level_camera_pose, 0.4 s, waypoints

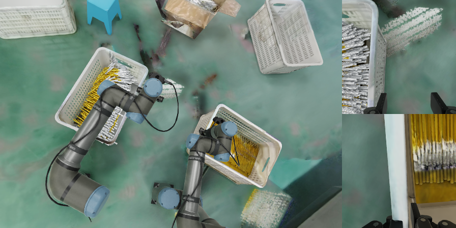R 482 1219 179, -4 100 1, 86 3 -51, 13. L 124 1078 369, 8 97 22, 94 0 -35, 59. Camera 1503, 21 95 24, 98 -22 0
R621805295496600501586503449013 L531769342508597522594500465059

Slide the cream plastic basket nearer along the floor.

R617804295497600502586504450000
